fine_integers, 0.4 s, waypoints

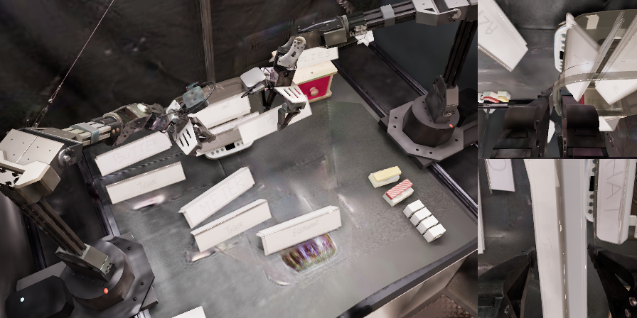R 154 -49 151, -12 32 -94, 99 1 -13, 61. L 202 106 119, -5 -71 -70, 100 -7 -1, 3. Camera -388 331 928, 50 -26 -82, -46 -89 0
15408,-4866,15068,-20040,-19742,-1999,6148,20210,10575,11857,18198,17054,-7734,296

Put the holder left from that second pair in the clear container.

26764,-517,16411,-20083,-18737,-1456,2106,20185,10549,11849,18192,17060,-7743,0
